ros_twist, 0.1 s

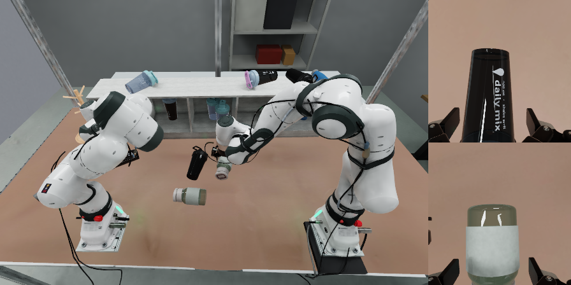R 306 -41 85, 20 -4 -98, -23 -97 0, 89. L 350 565 90, 4 -11 -99, -86 -51 2, 87. Camera -441 -3 967, 71 2 -70, 2 -100 -1

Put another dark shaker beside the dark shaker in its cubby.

right_twist: {linear: {x: 0.008, y: -0.006, z: -0.039}, angular: {x: 0.00, y: 0.00, z: 0.00}}
right_gripper: {position: 0.089}
left_twist: {linear: {x: 0.000, y: -0.006, z: -0.037}, angular: {x: 0.02, y: 0.05, z: 0.02}}
left_gripper: {position: 0.088}
